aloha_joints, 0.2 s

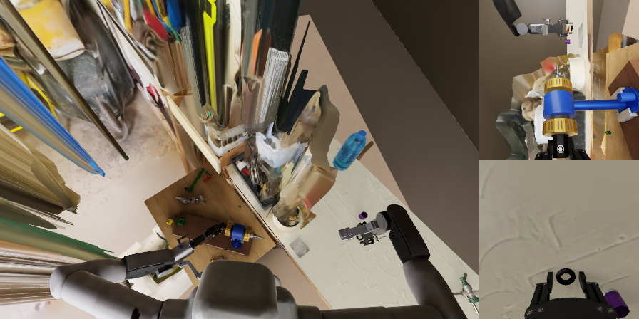R joints 60 84 -84 -86 -5 -10 66, 332 -496 13, 0 -1 -100, 98 22 0, 42. L joints -45 68 110 -107 41 7 47, 318 87 99, 58 -81 -1, -1 1 -100, 24. Camera 37 12 1202, 47 2 -88, 5 -100 1
[-0.782, 1.184, 1.920, -1.870, 0.723, 0.121, 0.826, 0.34, 1.049, 1.465, -1.471, -1.500, -0.094, -0.174, 1.150, 0.59]

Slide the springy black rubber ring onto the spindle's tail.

[-0.782, 1.184, 1.920, -1.870, 0.723, 0.121, 0.826, 0.00, 1.050, 1.473, -1.471, -1.511, -0.095, -0.177, 1.152, 0.50]
